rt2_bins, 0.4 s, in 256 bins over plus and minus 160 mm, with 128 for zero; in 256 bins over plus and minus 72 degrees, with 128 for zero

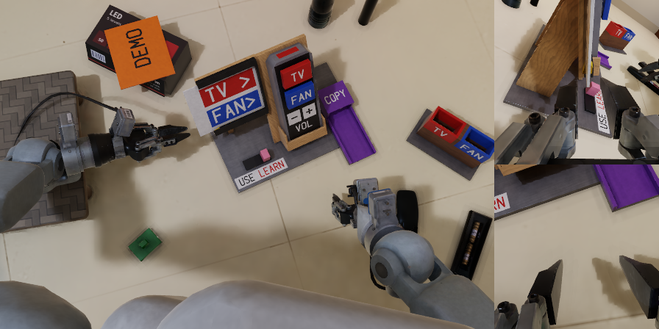R 359 -125 65, 49 24 -84, 37 -93 -4, 53. L 404 239 137, 47 -85 -24, -69 -52 50, 20. Camera 101 41 1190, 24 5 -97, 20 -98 0

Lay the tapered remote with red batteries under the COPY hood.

0 108 44 129 119 147 112 89 128 128 128 128 128 128 204
